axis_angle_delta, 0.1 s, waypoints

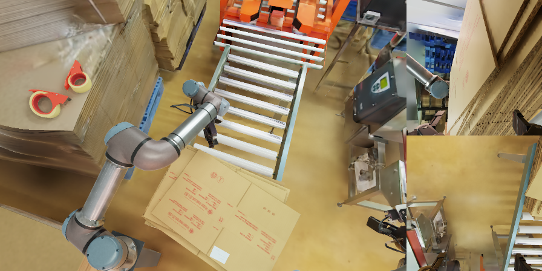R 374 -468 1268, 47 0 -88, 1 100 0, 88. L 573 152 996, -78 -55 -30, 19 24 -95, 88. Camera 83 41 2126, 42 14 -90, 32 -95 0

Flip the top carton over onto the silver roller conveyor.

left position: -1.1 -2.2 -0.3; rotation: -0.94 -0.19 -0.29 5.3
